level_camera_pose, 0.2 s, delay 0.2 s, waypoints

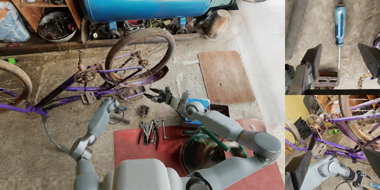R 28 999 458, -87 18 46, 47 57 67, 79. L -192 1461 512, 14 96 24, -15 -22 96, 56. Camera 1555, 0 92 40, 100 0 0
R507750364413518546547557567079 L452865378514596524485478596056

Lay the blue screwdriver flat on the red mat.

L450865379514596523483479596056
